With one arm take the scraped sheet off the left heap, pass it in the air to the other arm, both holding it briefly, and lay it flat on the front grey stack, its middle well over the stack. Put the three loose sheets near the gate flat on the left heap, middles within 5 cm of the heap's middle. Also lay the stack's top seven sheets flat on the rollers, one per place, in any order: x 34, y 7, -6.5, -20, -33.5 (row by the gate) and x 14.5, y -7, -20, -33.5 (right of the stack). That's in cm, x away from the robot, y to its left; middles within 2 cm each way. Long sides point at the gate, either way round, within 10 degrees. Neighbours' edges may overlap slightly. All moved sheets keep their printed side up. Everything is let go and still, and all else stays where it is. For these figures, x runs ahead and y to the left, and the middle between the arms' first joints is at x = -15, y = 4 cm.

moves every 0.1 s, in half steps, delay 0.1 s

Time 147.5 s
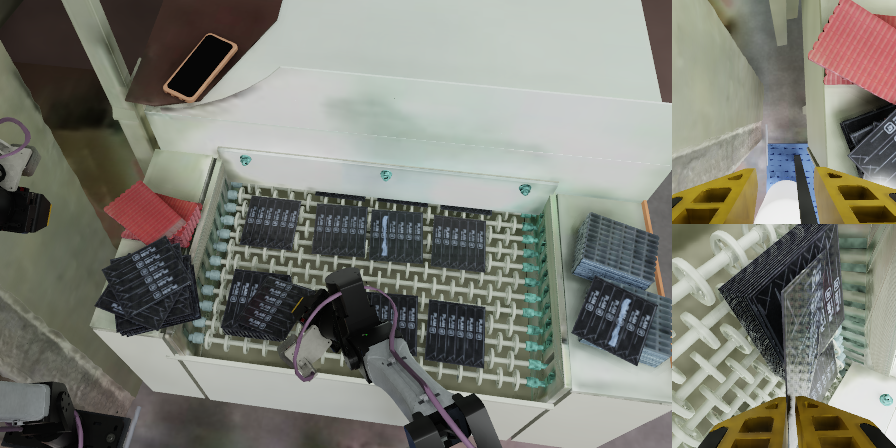C559 R483749355440566545443425533004 L377699377506589544599501485029

R494460496501494510500
R486476501501492508500
R486480505500494506498
R485478509504494508498
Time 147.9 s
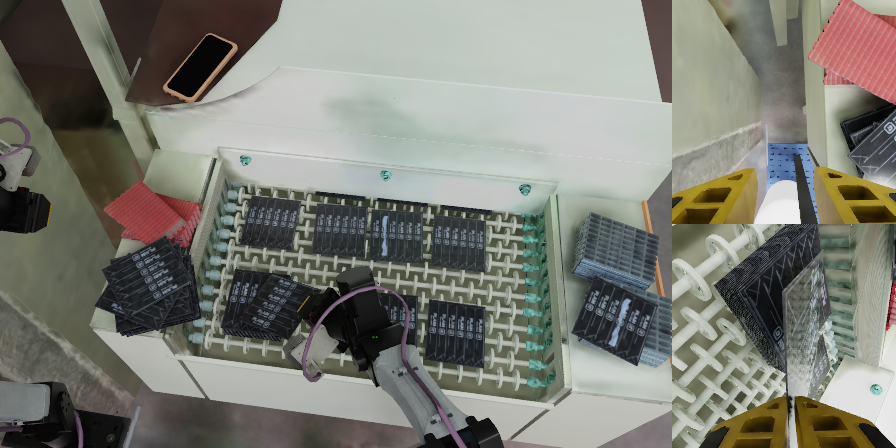C559 R485745354438565545445424534003 L377699377506589544599501485029

R485476513504494508498
R487478513504496508498
R491486511504498506498
R496496506
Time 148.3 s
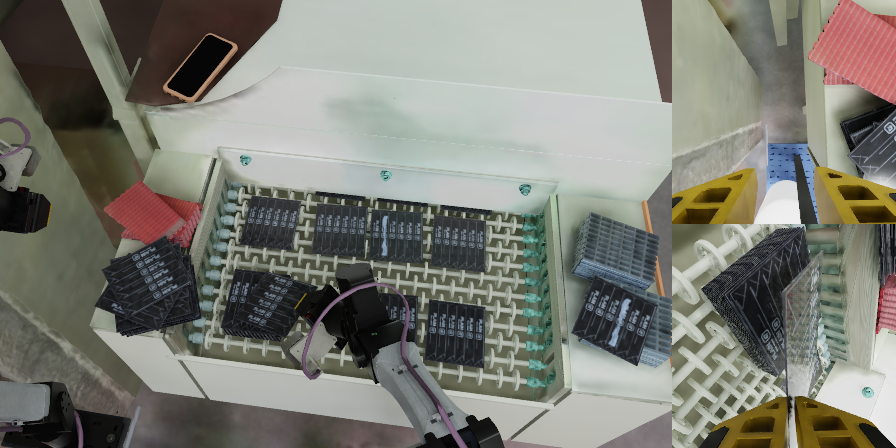C559 R484743354435563544446422532003 L377699377506589544599501485029

R498500504
hold
hold
hold
